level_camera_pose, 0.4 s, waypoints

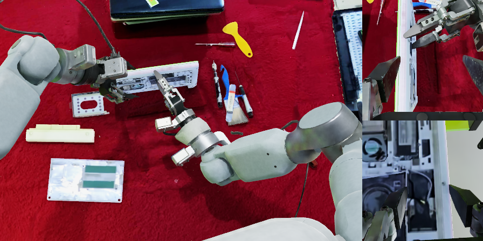R -66 1173 378, -55 2 83, 0 -100 3, 53. L -117 1100 339, 61 79 8, 13 0 -99, 74. Camera 1329, 0 98 21, 100 0 0
R484793344445502583500400503053 L471775335561579508513500401074

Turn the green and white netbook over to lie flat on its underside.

R483793344444502583501400502030 L473778335561579508513500401075
